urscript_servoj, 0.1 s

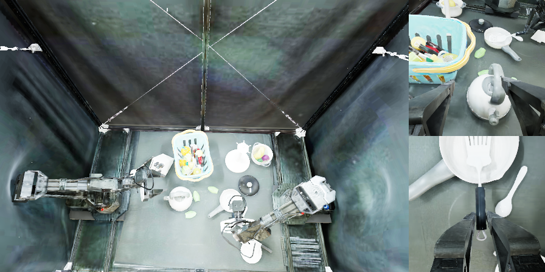R joints 29 8 26 -22 67 126, -91 -159 74, 37 1 -93, 6 -100 1, 12. L joints 11 -42 73 -5 -10 -1, 59 175 175, 17 -91 -38, -97 -22 10, 59. Camera -223 11 1244, 45 -2 -90, 1 -100 2
servoj([0.4989, 0.1346, 0.4624, -0.3780, 1.1634, 2.2067]) # right
rq_move(201) # right
servoj([0.1863, -0.7330, 1.2790, -0.0833, -0.1787, -0.0152]) # left
rq_move(0) # left

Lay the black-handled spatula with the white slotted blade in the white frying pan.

rq_move(126) # right
